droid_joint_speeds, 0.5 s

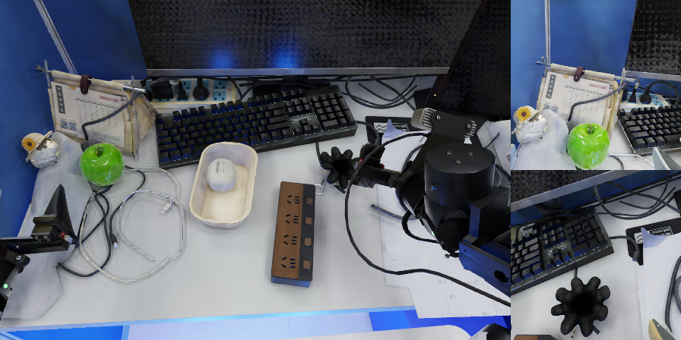R joints 29 44 27 -8 25 29, 292 -231 173, 91 1 -42, -12 -95 -28, 87. L joints 1 2 5 1 5 -5, 248 292 195, 100 -7 1, -7 -99 10, 87. Camera -39 4 602, 60 -4 -80, -7 -100 0

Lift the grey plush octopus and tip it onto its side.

[-0.07, 0.61, 0.63, -0.62, -0.15, 0.61, 0.00, 0.00, 0.00, 0.00, 0.00, 0.00, 0.00, 0.00]
